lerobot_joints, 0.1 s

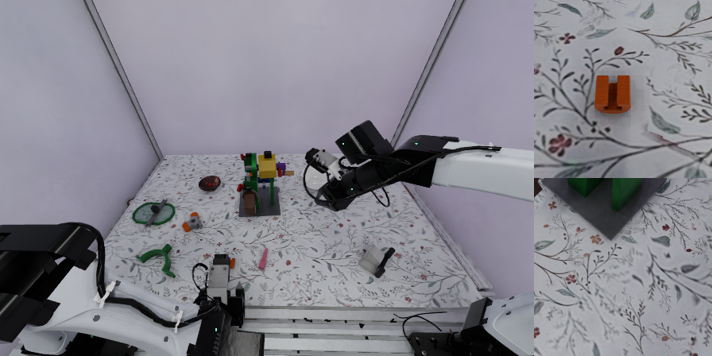R joints 42 86 71 -39 0 -4, 297 -137 197, 41 39 -82, 71 -70 2, 48. L joints -93 111 51 -35 -55 -96, 123 119 40, 81 1 -59, 1 -100 0, 56. Camera -74 2 598, 74 3 -67, 2 -100 -2
{"right_j1.pos": 41.9, "right_j2.pos": 85.6, "right_j3.pos": 70.7, "right_j4.pos": -39.2, "right_j5.pos": 0.3, "right_j6.pos": -4.5, "right_grip.pos": 51, "left_j1.pos": -93.2, "left_j2.pos": 110.8, "left_j3.pos": 50.9, "left_j4.pos": -34.5, "left_j5.pos": -54.8, "left_j6.pos": -96.1, "left_grip.pos": 59}

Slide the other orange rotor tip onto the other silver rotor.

{"right_j1.pos": 41.9, "right_j2.pos": 85.9, "right_j3.pos": 70.9, "right_j4.pos": -39.3, "right_j5.pos": 0.2, "right_j6.pos": -4.5, "right_grip.pos": 52, "left_j1.pos": -93.1, "left_j2.pos": 111.1, "left_j3.pos": 49.0, "left_j4.pos": -34.0, "left_j5.pos": -60.7, "left_j6.pos": -97.1, "left_grip.pos": 60}
